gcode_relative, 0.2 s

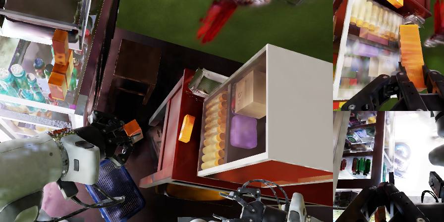R 130 -139 1035, 29 71 -64, -94 35 -4, 54. L 294 126 1126, 42 -74 -53, 84 53 -8, 24. Camera 129 216 1751, 33 -26 -91, 1 -96 27

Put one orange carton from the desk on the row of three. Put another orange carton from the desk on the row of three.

T1 G91 G1 X0.0 Y0.0 Z0.0 A0.0 B0.0 C0.0 S53.5
T2 G91 G1 X13.5 Y21.3 Z7.1 A1.3 B0.5 C5.3 S0.2
